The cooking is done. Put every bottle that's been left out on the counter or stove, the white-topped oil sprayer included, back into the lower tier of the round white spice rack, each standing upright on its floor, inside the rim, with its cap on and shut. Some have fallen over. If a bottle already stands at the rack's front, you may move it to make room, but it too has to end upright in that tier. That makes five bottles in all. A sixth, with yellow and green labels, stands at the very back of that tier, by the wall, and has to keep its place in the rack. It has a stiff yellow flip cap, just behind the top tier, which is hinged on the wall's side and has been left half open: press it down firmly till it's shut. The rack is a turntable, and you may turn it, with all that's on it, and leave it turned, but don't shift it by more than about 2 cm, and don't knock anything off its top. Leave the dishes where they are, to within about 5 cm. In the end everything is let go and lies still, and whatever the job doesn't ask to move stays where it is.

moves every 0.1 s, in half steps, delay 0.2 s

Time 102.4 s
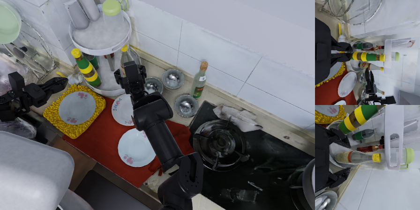C564 R468712400475541588596500528079e516668264 L405706380559537572578500437000e331613325

R518456445
R512466464
R505494486
R503518491
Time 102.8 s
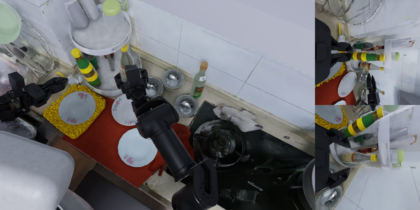C564 R471703391475541588596500528079e525667258 L405706380559537572578500437000e331613325

R504518493
R504520493
R504518493
R504518493
R504518493
R506518494
R506518494
R504516496
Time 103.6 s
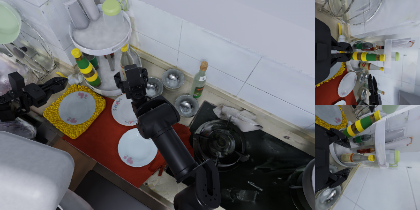C564 R471703391475541588596500528079e526666258 L405706380559537572578500437000e331613325

R504516496
R504514496
R504514496
R504514496
R504514496
R504514496
R504514496
R503510497
R501506499
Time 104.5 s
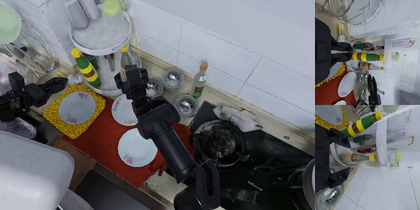C564 R471705390475542587596500528079e526666258 L405706380559537572578500437000e331613325

hold
hold
hold
hold
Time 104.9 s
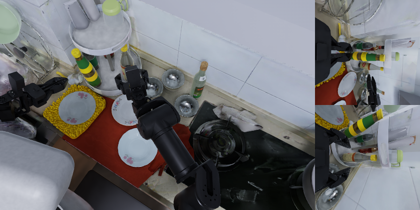C564 R471705390475542587596500528079e527667257 L405706380559537572578500437000e331613325

R530502490500506500500
R558502478500512500500
R572502475501514501500
R539496485501506501500
R539498485499508501500
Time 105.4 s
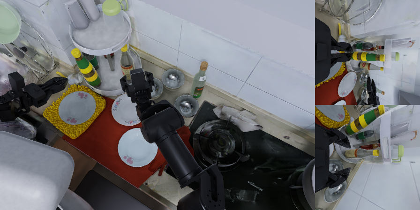C564 R479706387480543588597499522079e529667254 L405706380559537572578500437000e331613325

R552496478500512503500
R570498474501514501500e518516456
R541500484501508501500e507514473
R539498485501508501506
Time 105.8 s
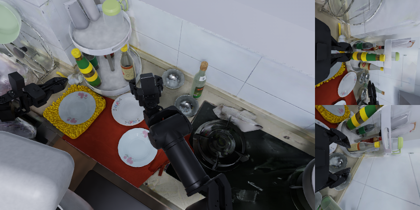C564 R489707383486543589599500515079e533667248 L405706380559537572578500437000e331613325

R555496481501510501506
R573498476500514500505
R542496485500510500500
R538496484501508501500e504510476
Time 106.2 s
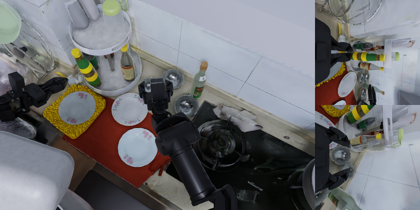C564 R502708379494543590600499507084e536669241 L405706380559537572578500437000e331613325

R551498479501510501500e507512467
R573502474500514500500
R542498485501508501500
R542496485501510501500
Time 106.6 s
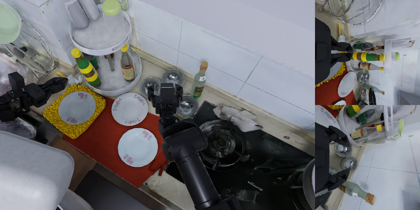C564 R513708375501543590600499499085e538670235 L405706380559537572578500437000e331613325

R553498479501512501500
R572498475500514500500
R542498485500508500500
R541496487501508501506e500508480
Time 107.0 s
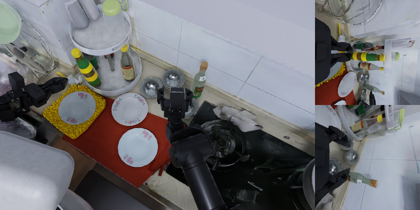C564 R522709371507543590600500493085e540670231 L405706380559537572578500437000e331613325

R551498482501510501506e500508475
R562500479501512501505
R545498485501510501500
R535502498500508500500
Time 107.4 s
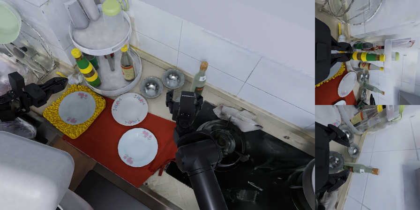C564 R533709367514542589599500485090e540670226 L405706380559537572578500437000e331613325

R530506507
R527504510501504501500
R521500510503504500500
R516498510
